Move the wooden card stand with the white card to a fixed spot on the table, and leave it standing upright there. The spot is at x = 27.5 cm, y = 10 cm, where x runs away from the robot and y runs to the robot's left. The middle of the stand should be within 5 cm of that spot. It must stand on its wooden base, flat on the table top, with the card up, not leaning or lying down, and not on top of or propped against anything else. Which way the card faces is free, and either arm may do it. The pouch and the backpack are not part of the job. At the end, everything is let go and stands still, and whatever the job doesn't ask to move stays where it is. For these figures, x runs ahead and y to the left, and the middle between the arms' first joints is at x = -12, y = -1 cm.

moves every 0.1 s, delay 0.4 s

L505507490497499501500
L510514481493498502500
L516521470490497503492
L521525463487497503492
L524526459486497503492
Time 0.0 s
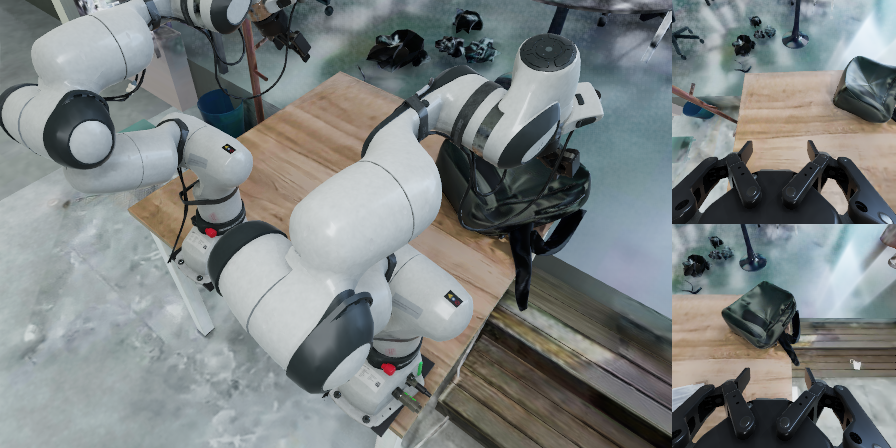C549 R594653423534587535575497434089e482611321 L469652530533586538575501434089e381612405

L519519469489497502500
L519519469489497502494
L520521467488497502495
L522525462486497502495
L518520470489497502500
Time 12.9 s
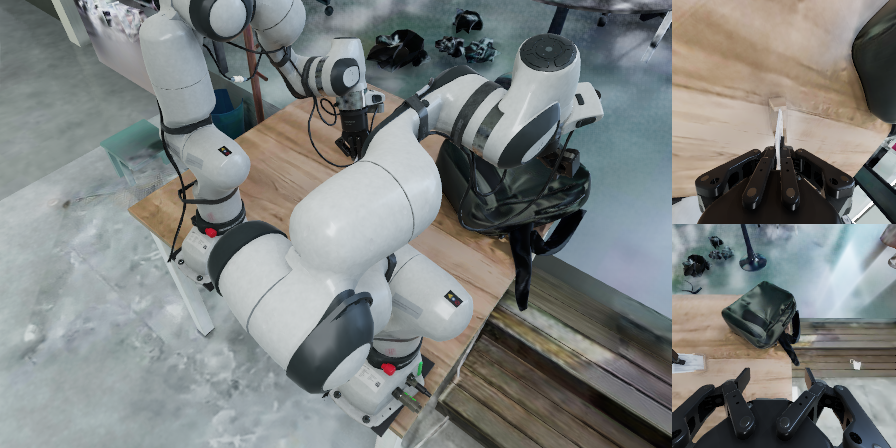C549 R594653423534587535575497434089e482611321 L512725503513594468591476467004e435585464

L499502498
L499502498
L499502498
L499502498
L499502498
L499502498
L499502499500500500526
L499501499500500500526
L498500499500500500540
L498498500500500500533
L497487503501500500530
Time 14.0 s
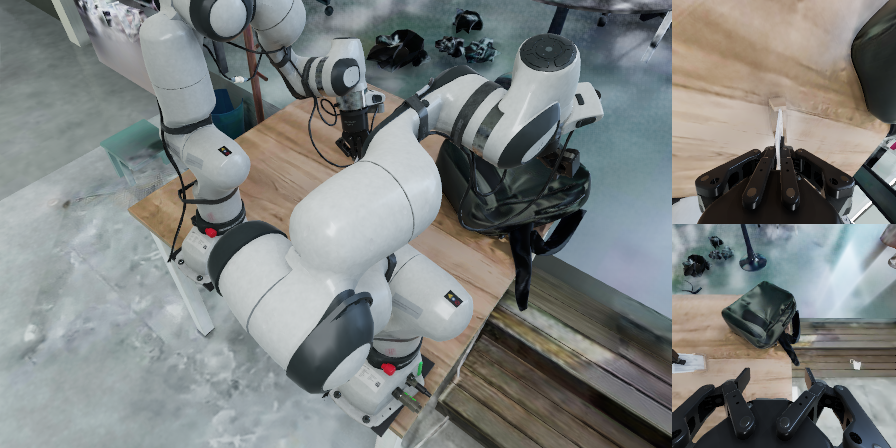C549 R594653423534587535575497434089e482611321 L512725502513594468591476467004e435585464

L496477506501500499517
L493459510501500499511
L490441514
L485428517
L480422519
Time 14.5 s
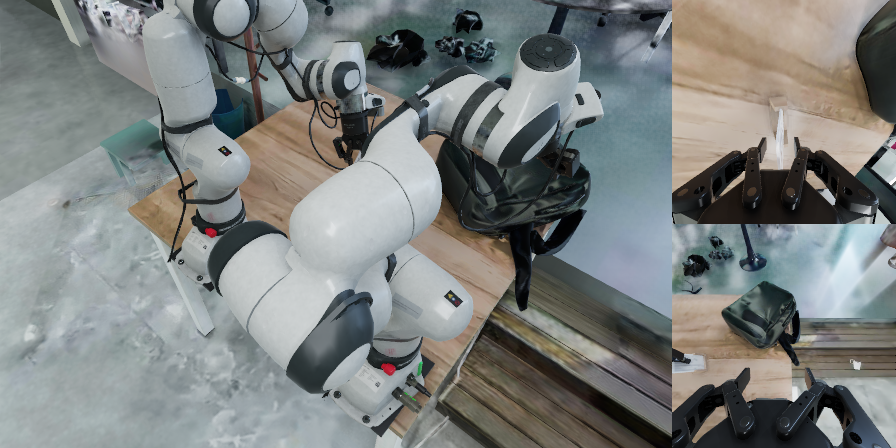C549 R594653423534587535575497434089e482611321 L512727502512594467591476467054e436586465

L479440515503500502500
L480460510503499503500
L482478506503499504500
L484488504502499505500
L484491504502499505500
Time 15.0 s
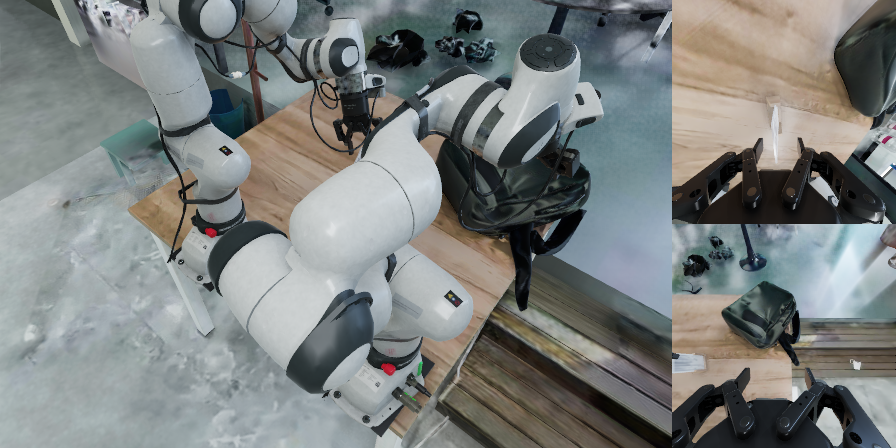C549 R594653423534587535575497434089e482611321 L513712505515592465590472467060e430584460

L484491504502499505500
L487490504502499504500
L491490503
L495491502
L498495501
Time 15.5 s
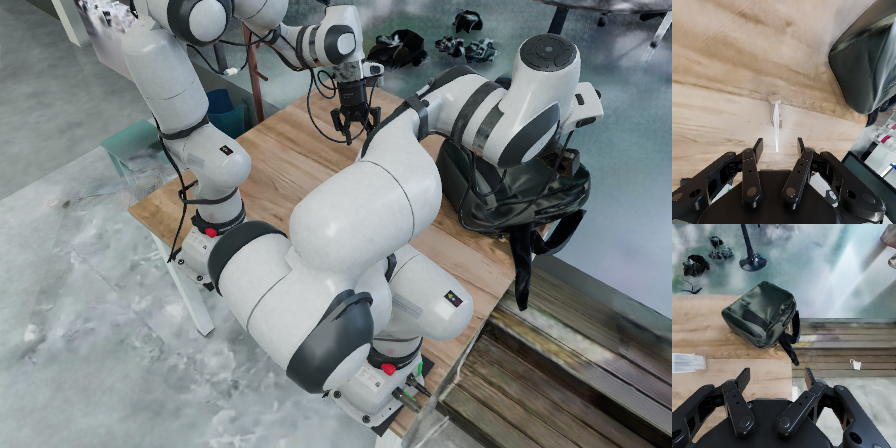C549 R594653423534587535575497434089e482611321 L511706506515593466590473467060e426584456

hold
L500502500
L500504499
L500504499
L500504499
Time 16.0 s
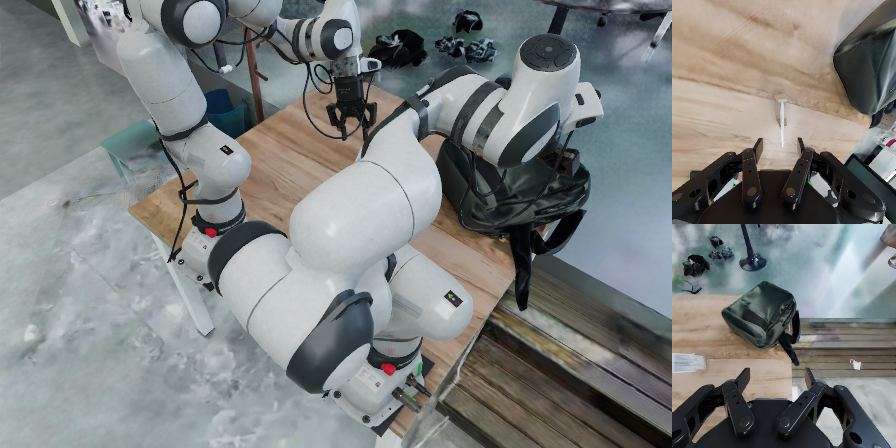C549 R594653423534587535575497434089e482611321 L508703507513594468591476467060e424583454

L500504500
L501503500
L501502501
L502502501
L502502501
L502502501
L502501501
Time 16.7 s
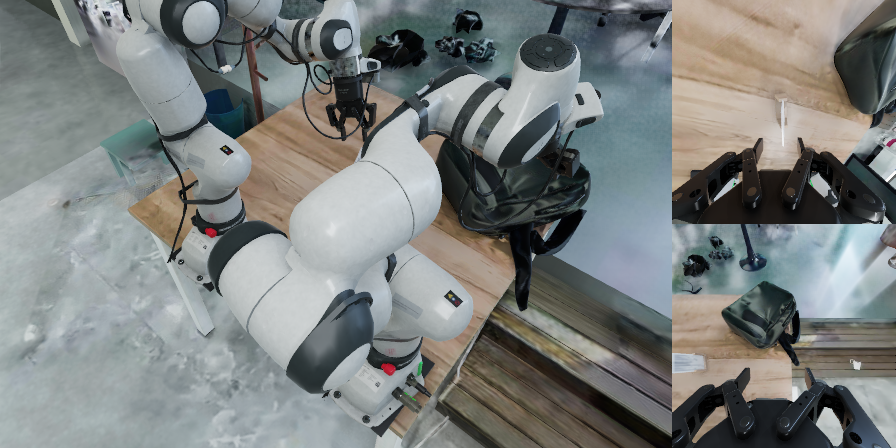C549 R594653423534587535575497434089e482611321 L508703507512594468591477467060e424583454

L502500501
L503500502
L502499501
L502499501
hold
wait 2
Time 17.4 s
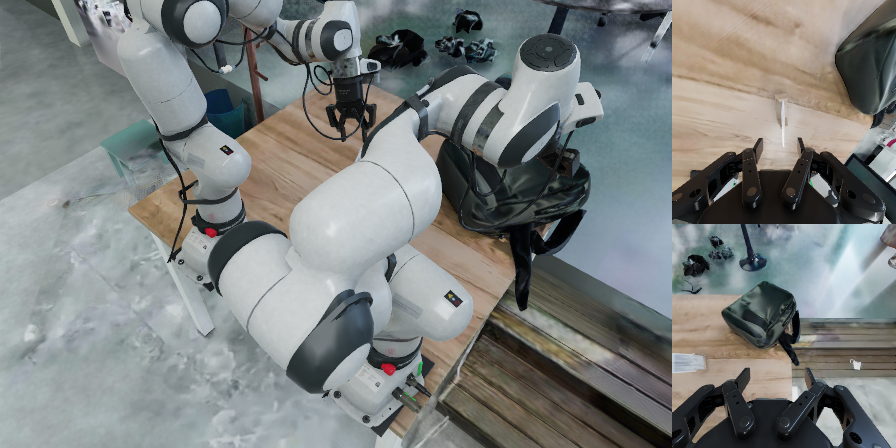C549 R594653423534587535575497434089e482611321 L508704507512594468592477467060e424584454

hold
hold
hold
hold
hold
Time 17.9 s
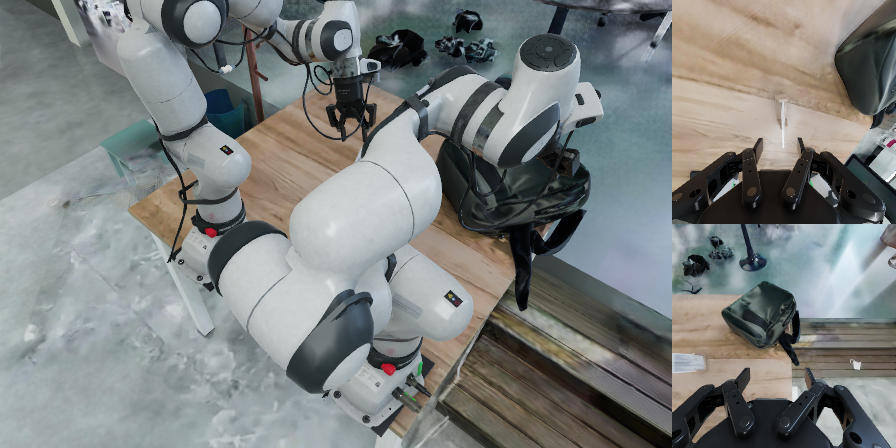C549 R594653423534587535575497434089e482611321 L508704507512594468592477467060e424584454

done
